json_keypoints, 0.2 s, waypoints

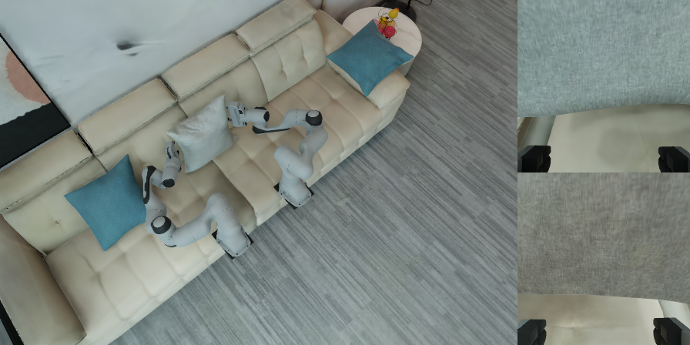R 608 -213 598, 77 59 -22, 27 1 96, 78. L 604 192 607, 75 -63 -21, -26 2 -97, 78. Camera -700 583 2792, 34 -28 -90, -64 -77 0
{"right": {"points": [514.9, -284.5, 624.5, 594.2, -213.6, 550.4, 620.9, -212.7, 644.7]}, "left": {"points": [513.9, 267.0, 632.9, 591.3, 192.8, 560.0, 616.5, 190.8, 654.6]}}

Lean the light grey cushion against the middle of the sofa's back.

{"right": {"points": [520.9, -255.5, 607.8, 598.1, -180.5, 535.6, 623.4, -179.4, 630.3]}, "left": {"points": [515.9, 238.6, 612.3, 590.0, 160.2, 540.4, 615.3, 158.5, 634.9]}}
